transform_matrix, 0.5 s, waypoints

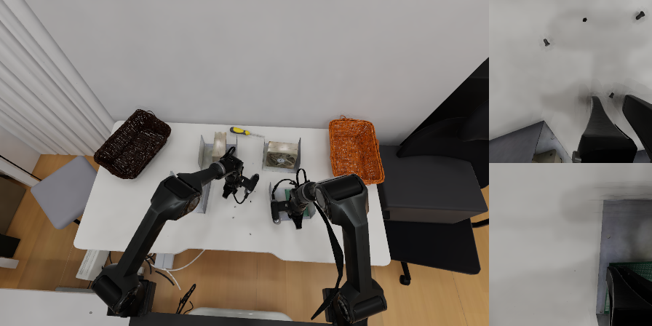R 296 -193 19, -1 0 -100, 99 12 -1, 5. L 397 40 19, 1 0 -100, -92 40 -1, 29. Camera 0 -25 1021, 46 2 -89, 5 -100 0
right matrix: -0.125 0.992 -0.009 0.296 0.992 0.125 -0.002 -0.193 -0.001 -0.009 -1.000 0.019; gripper: 0.005
left matrix: -0.402 -0.915 0.012 0.397 -0.915 0.402 -0.003 0.040 -0.002 -0.012 -1.000 0.019; gripper: 0.029

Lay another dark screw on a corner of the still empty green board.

right matrix: -0.121 0.993 0.006 0.300 0.993 0.121 -0.002 -0.195 -0.003 0.006 -1.000 0.021; gripper: 0.000
left matrix: -0.406 -0.914 0.007 0.396 -0.914 0.406 -0.003 0.036 -0.001 -0.008 -1.000 0.014; gripper: 0.030
